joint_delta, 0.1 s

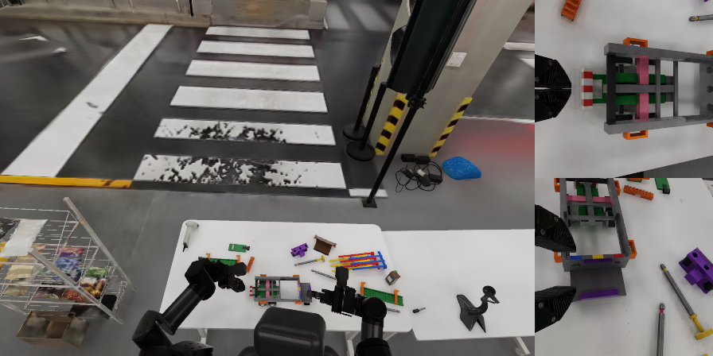R joints 2 -9 -18 -113 -97 88 -58, 372 -186 134, 41 36 -84, -10 -89 -44, 40. L joints -29 41 -46 -89 -7 22 -65, 430 146 72, 0 -50 -86, -100 2 0, 0. Camera -95 78 1398, 69 -4 -72, -2 -100 3

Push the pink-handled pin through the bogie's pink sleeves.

R503486518535369395334499
